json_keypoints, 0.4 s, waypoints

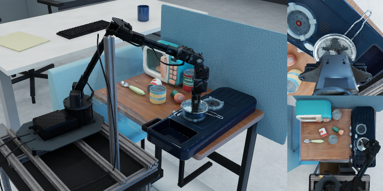R 332 -230 98, 1 0 -100, -72 -69 -1, 21. Camera -464 -926 693, 55 68 -48, 78 -63 0
{"arm": {"points": [330.5, -230.0, 217.6, 347.0, -216.2, 97.8, 317.4, -244.7, 97.4]}}

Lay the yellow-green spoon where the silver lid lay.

{"arm": {"points": [330.7, -227.9, 230.5, 354.1, -207.4, 110.8, 310.5, -249.1, 110.3]}}
